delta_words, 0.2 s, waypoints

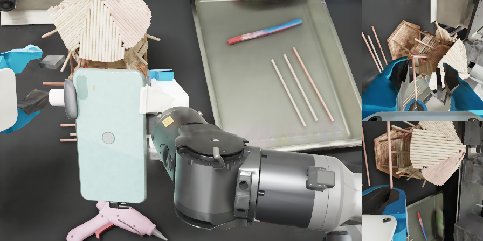R 17 522 295, -17 69 71, -4 -72 69, 3. L -133 497 286, 28 66 70, -4 -72 70, 28. Camera 697, 10 90 42, 99 -11 0

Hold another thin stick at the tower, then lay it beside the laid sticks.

R left 2 up 10 away 6 tipaway 1 tipleft 1 close 2 L right 3 down 10 away 12 tipaway 0 open 1
